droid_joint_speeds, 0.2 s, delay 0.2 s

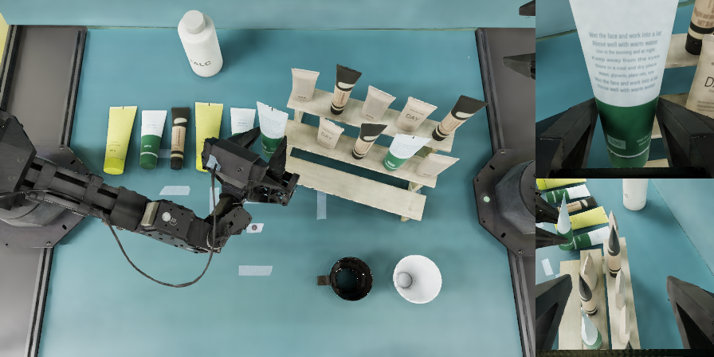R joints -24 -54 27 0 58 0, 90 -254 404, 33 80 -50, 92 -39 0, 62. L joints -17 19 21 83 72 -130, 75 15 153, 86 -41 -29, -42 -91 4, 37. Camera -173 -2 778, 27 3 -96, 2 -100 -3

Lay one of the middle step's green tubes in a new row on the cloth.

[0.00, 0.00, 0.00, 0.00, 0.00, 0.00, 0.00, -0.09, -0.29, 0.17, -0.51, -0.11, 0.12, 0.62]
